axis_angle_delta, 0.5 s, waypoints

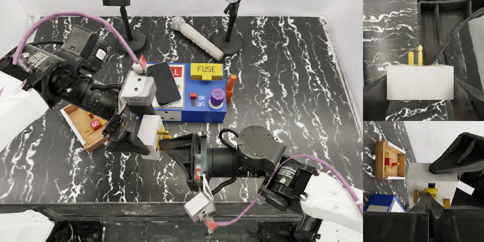R 166 35 228, 4 99 -16, 19 15 97, 0. L 191 67 240, -24 -83 -50, -97 17 18, 72. Camera -2 1 717, 42 0 -91, 0 -100 0

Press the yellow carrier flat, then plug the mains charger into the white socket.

right position: 0.2 1.4 0.5; rotation: 0.67 -0.59 -0.45 1.5
left position: 0.3 0.0 0.0; rotation: -0.41 -0.86 -0.30 0.8; gripper: 3.1
